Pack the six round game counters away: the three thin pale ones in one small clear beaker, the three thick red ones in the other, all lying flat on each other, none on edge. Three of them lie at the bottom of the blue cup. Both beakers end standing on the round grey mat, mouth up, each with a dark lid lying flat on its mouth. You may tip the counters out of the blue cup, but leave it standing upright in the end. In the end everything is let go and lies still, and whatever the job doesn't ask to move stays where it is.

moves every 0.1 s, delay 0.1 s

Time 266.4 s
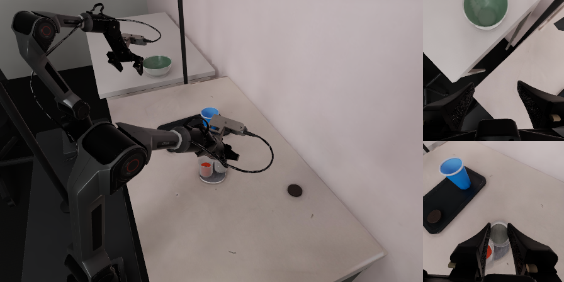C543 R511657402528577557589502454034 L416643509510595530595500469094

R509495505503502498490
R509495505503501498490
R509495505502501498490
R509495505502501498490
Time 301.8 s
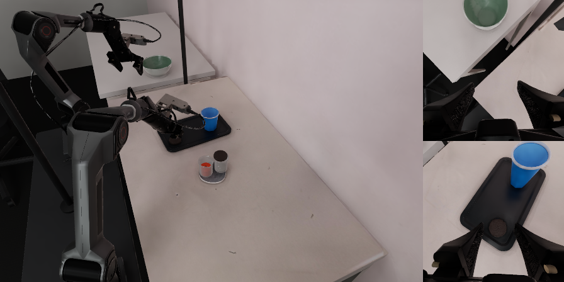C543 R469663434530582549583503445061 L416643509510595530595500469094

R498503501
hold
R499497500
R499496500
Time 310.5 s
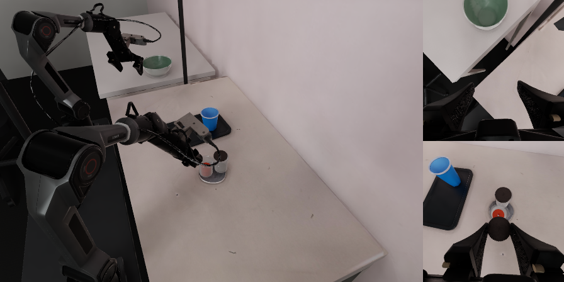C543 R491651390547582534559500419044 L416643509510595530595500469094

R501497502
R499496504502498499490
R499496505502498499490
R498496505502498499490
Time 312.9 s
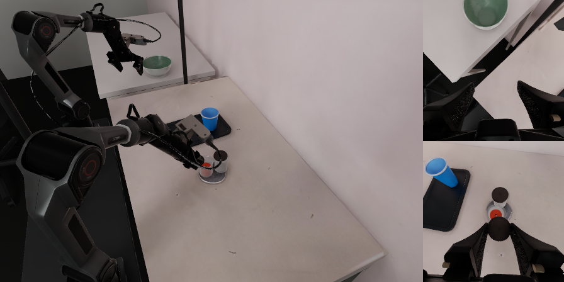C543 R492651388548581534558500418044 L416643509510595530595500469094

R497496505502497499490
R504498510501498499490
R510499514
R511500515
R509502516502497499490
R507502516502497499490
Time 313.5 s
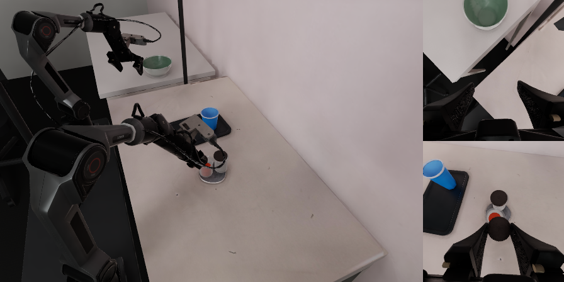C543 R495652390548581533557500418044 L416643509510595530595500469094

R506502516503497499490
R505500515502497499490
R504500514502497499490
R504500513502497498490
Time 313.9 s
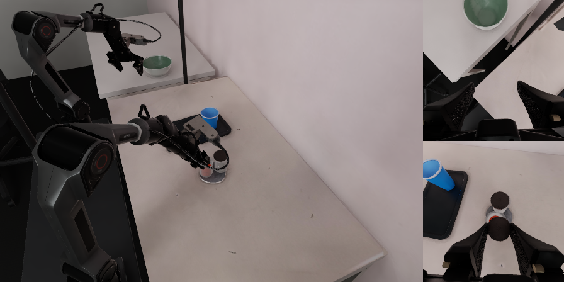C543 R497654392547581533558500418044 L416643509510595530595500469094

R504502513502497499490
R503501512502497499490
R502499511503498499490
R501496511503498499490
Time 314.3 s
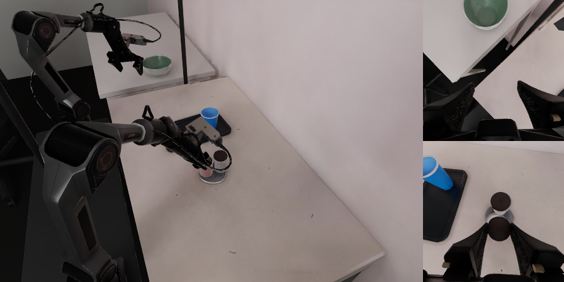C543 R498656393547582534558500419044 L416643509510595530595500469094

R500495510503498498490
R500495509502498498490
R500495509502498499490
R499495509502498499490
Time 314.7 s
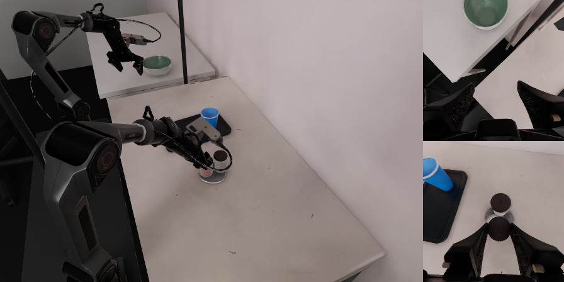C543 R498656393548581534558500419044 L416643509510595530595500469094

R499495509502498499490
R499495509502498499490
R499495509502498499490
R499495509502498499490
R499495509502498499490
R499495509502498499490
R499496507
R499497505
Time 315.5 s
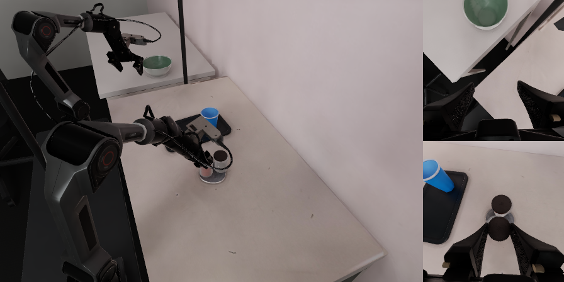C543 R499656394548581535558500419044 L416643509510595530595500469094

R499499503
R499499503
R499499503
R499498502
R499498502
R499498502
R499498502
R499498502
R499498502
R499499502
R499499502
R498502502
R498505502
R498507502
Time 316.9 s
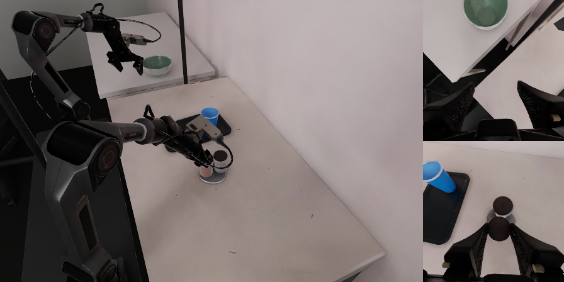C543 R499655395548580536560500420044 L416643509510595530595500469094

R498507501
R497506499
R497505498
R497505498
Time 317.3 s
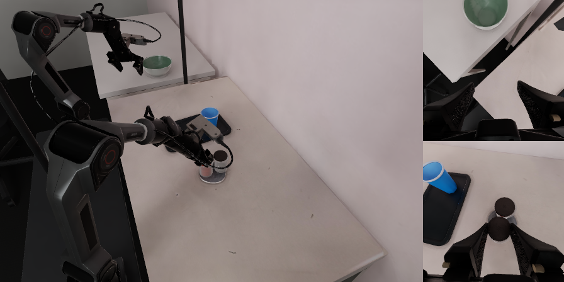C543 R499656396548580537560500420044 L416643509510595530595500469094

R497505498
R497505498
R497505497
R498505497
R498505497
R498505497
R498505497
R498505497
R498505497
R498503498
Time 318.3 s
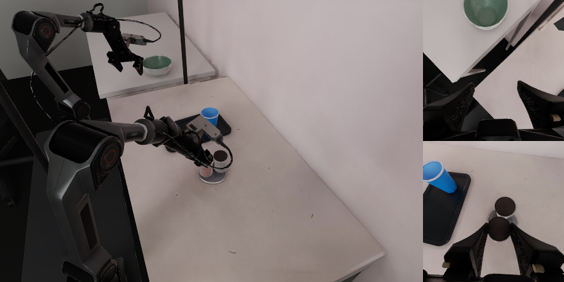C543 R499656396548580536560501420044 L416643509510595530595500469094

R499502499
hold
hold
R499501499500500500514
R499501499500500500513
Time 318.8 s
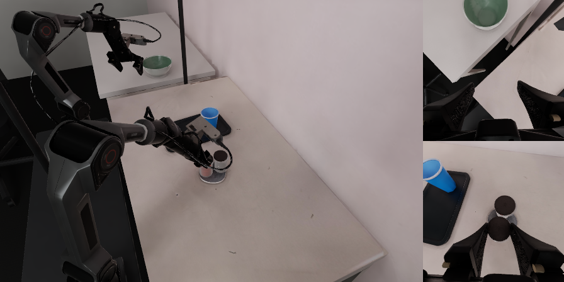C543 R498657395548580536560500420047 L416643509510595530595500469094

R499500499500500501509
hold
hold
hold
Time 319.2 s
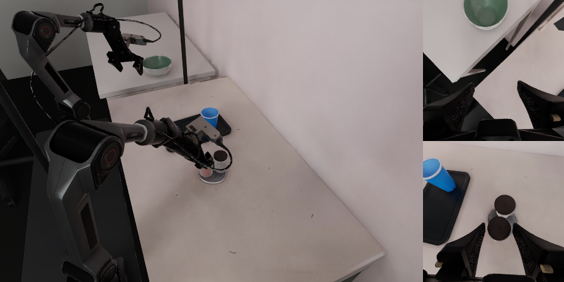C543 R498657395548580536560501420056 L416643509510595530595500469094

hold
hold
R499487499501501499500
R499475498
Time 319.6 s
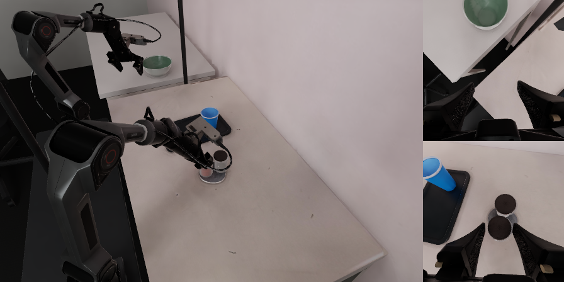C543 R498657395547581536560501420056 L416643509510595530595500469094

R492472486502500496525
R485473476504500494525
R487484479503500495512
R486491475503501494500
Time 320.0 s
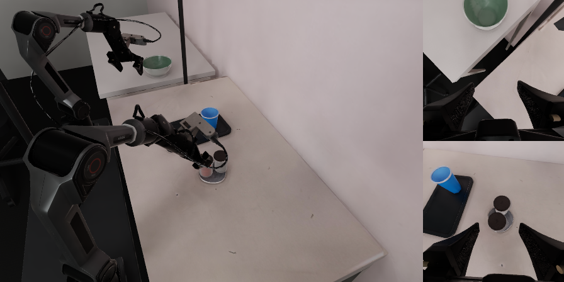C543 R495650391550578539560502420080 L416643509510595530595500469094

R485493472503500493500
R483493471503501493500
R489495480502500495500
R492496483501501495500
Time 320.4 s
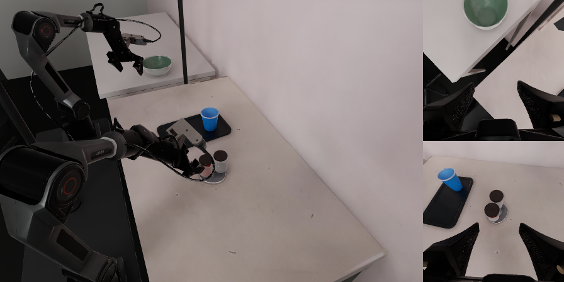C543 R489647383554573542560502420080 L416643509510595530595500469094

R493497484501500495500
R493498484501501495500
R496499484500501495500
R498499486499501495500
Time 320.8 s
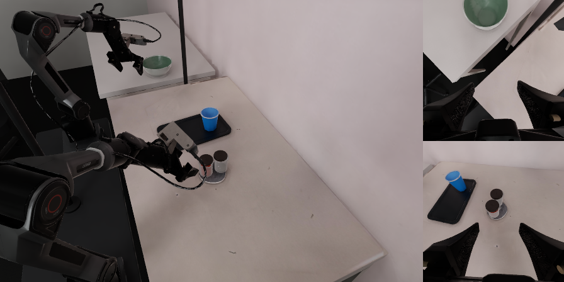C543 R485645379555569546561504421080 L416643509510595530595500469094

R499500487498502496500
R500500488498502496500
R500501488498502496500
R500502489498502495500
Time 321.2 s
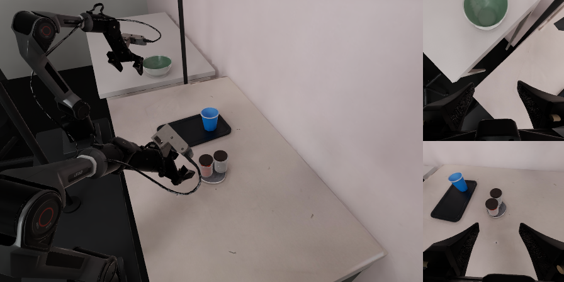C543 R483643376556567548561505421080 L416643509510595530595500469094

R502502490497502495500
R504502492497502496500
R506502494496502496500
R506503495496501496500
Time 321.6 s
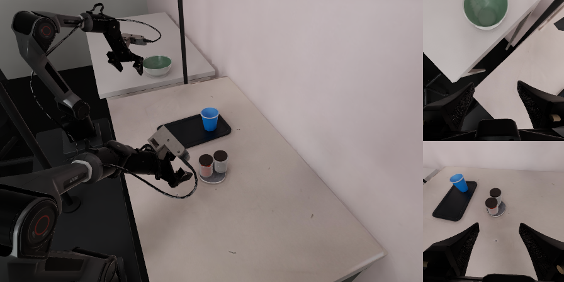C543 R482643374557566549561506421080 L416643509510595530595500469094

R506504495496501496500
R506504495496502497500
R506504496496502497500
R506503496496502497500
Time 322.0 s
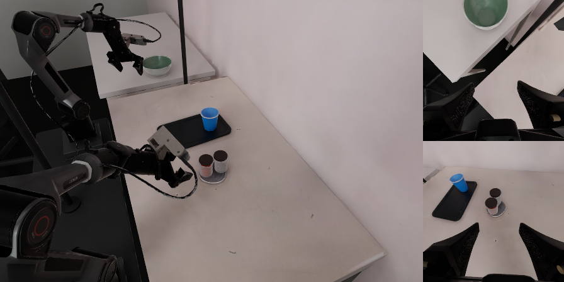C543 R482643374557565549561506421080 L416643509510595530595500469094

R505503496496502497500
R505503496496502497500
R506503496496502497500
R506503495496502497500
R506503495496502497500
R506503495496502497500
R506504495496502497500
R506504495496502497500
R505503496496502497500
R505503497497501498500
R504504497497501498500
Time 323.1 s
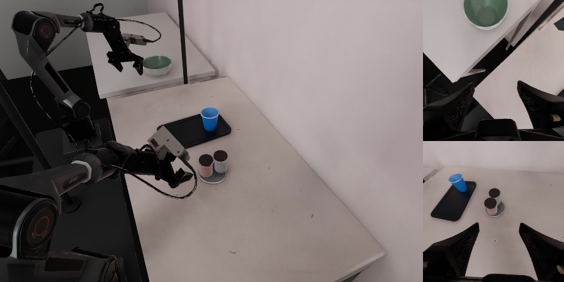C543 R482643374558565548561505421080 L416643509510595530595500469094

R504504498497501498500
R503503498497501498500
R504504498497501498500
R504504498497501498500
R504503498497501498500
R504503498497501498500
R504504498497501498500
R504504498497501498500
R504503498497501498500
R504503498497501498500
R504504498497501498500
R504504498497501498500
R504504498497501498500
R504504498497501498500
R504504498497501498500
R504503498497501498500
R503503498
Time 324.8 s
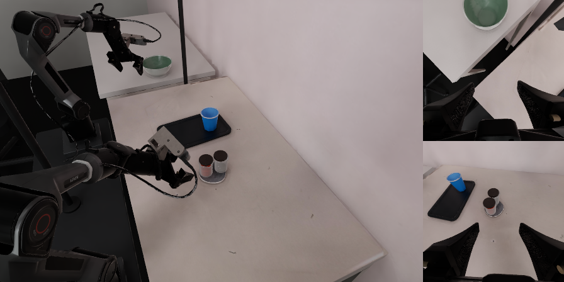C543 R483643374559565547561502421080 L416643509510595530595500469094

done
